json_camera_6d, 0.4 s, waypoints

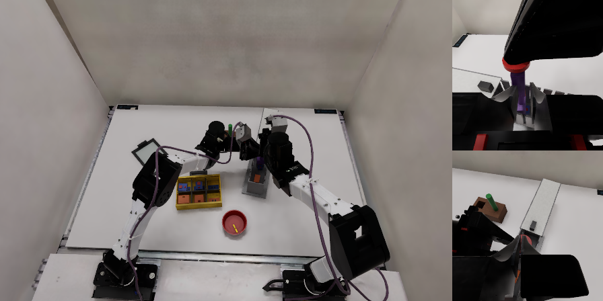R 138 -42 938, -12 -62 78, 99 -11 7, 0. L 138 -4 996, 100 0 2, 1 84 -54, 18. Camera 968, -1 -56 -83
{"right": {"position": [0.138, -0.042, 0.938], "rotation": [-0.043, -0.777, -0.628, 0.992, -0.110, 0.068], "gripper": 0.000}, "left": {"position": [0.138, -0.004, 0.996], "rotation": [0.012, -0.545, -0.838, 0.011, 0.838, -0.545], "gripper": 0.018}}

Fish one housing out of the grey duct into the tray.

{"right": {"position": [0.137, -0.070, 0.902], "rotation": [-0.025, -0.743, -0.669, 0.992, -0.103, 0.077], "gripper": 0.000}, "left": {"position": [0.134, 0.015, 1.018], "rotation": [0.069, -0.612, -0.788, 0.013, 0.790, -0.613], "gripper": 0.000}}
